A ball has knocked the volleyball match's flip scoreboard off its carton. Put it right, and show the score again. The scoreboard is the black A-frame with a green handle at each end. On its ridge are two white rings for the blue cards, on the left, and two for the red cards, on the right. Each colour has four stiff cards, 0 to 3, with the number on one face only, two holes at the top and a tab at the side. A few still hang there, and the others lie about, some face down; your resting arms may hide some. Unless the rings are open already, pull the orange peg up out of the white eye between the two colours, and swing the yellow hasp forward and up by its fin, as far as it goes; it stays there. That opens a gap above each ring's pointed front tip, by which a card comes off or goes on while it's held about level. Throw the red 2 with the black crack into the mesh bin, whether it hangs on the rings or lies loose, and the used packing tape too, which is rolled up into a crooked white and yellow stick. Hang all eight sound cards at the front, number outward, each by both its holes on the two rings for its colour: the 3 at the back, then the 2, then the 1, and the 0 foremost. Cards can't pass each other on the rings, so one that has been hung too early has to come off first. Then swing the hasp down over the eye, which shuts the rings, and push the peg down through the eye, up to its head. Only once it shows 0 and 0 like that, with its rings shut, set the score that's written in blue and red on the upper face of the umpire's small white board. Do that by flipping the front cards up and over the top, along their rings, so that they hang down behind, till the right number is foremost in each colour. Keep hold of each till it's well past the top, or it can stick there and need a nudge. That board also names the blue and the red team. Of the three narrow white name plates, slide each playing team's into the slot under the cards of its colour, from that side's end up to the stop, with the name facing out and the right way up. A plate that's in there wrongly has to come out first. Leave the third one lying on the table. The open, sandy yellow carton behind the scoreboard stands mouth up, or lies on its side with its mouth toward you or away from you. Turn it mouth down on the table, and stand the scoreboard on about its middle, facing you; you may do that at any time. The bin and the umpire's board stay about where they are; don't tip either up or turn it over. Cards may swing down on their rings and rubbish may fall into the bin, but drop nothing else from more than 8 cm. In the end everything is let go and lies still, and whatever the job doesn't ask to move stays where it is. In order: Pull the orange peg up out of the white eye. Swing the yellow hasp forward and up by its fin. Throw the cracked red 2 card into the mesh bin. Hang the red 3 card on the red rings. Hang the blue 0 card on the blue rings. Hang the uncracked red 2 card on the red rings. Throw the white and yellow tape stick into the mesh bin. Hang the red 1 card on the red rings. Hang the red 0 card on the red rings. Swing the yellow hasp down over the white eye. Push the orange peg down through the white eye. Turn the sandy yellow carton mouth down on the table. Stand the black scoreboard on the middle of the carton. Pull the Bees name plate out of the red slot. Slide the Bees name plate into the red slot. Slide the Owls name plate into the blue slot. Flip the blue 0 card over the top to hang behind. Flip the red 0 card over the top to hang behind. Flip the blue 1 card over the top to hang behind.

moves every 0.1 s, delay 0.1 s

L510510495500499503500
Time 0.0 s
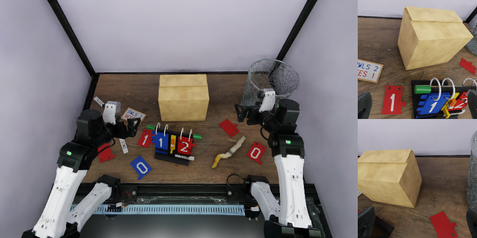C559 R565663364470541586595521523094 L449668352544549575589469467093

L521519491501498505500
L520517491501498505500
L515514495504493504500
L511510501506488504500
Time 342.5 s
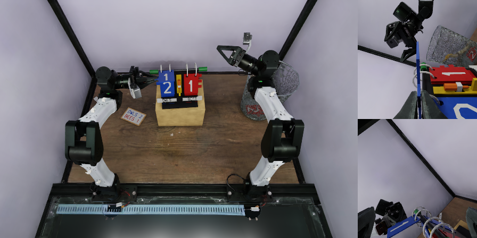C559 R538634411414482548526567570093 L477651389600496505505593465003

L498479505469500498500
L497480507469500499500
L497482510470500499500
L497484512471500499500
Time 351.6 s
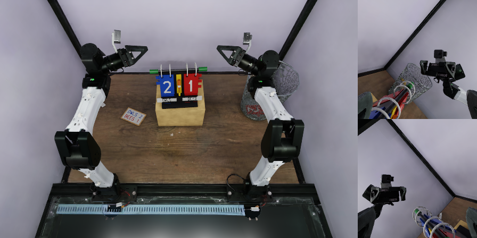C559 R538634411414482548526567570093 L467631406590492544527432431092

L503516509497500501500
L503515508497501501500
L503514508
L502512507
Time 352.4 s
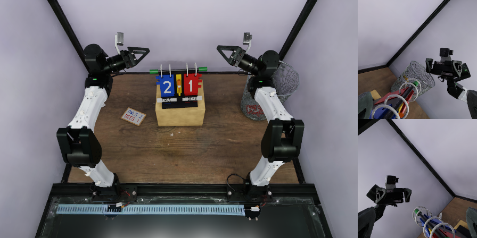C559 R538634411414482548526567570093 L468635408590494544528430434092

L500498498
L500498498
L501498498
L500498498
L500498498
L500498498
L500498499
L500498499
L500498499
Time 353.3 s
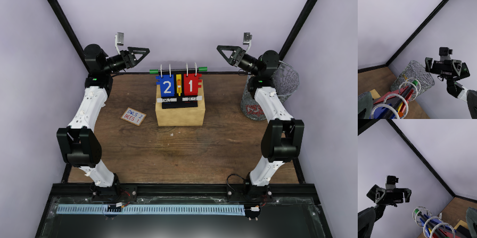C559 R538634411414482548526567570093 L468635408590494543527430433092

L500498499
L500498499
L500498499
L500498499
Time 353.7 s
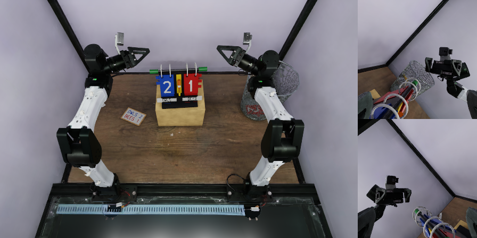C559 R538634411414482548526567570093 L468635408590494543527430433092

hold
hold
L500498499
hold
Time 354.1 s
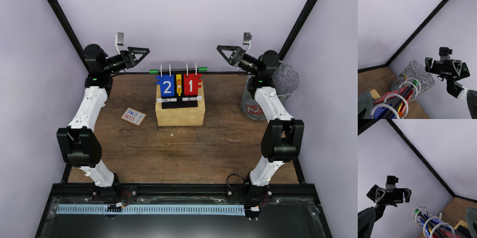C559 R538634411414482548526567570093 L468635408590494543527430433092

hold
hold
hold
hold
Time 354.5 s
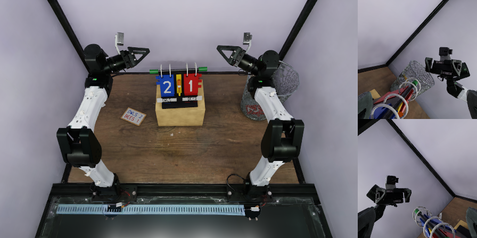C559 R538634411414482548526567570093 L468635408590494543527430433092

done
